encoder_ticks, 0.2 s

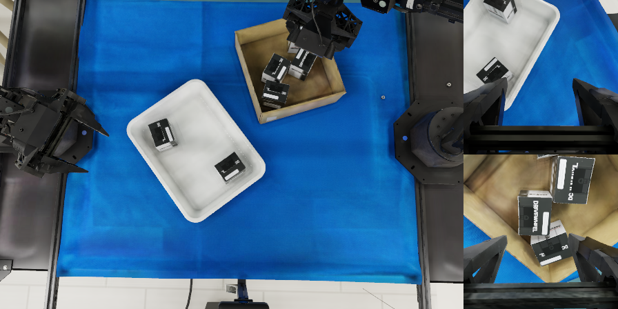R joints -36 7 13 8 70 -105, 196 -144 130, -10 8 -99, 40 92 4, 66. L joints -21 -64 56 -4 53 4, -81 283 225, -28 -64 -72, -91 40 0, 70. Camera -199 18 877, 18 1 -98, 3 -100 -1
1642,2131,2197,2142,2845,854,66,1815,1322,2691,2006,2653,2098,70

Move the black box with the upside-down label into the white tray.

1639,2147,2210,2142,2846,851,65,1815,1322,2691,2006,2653,2098,70
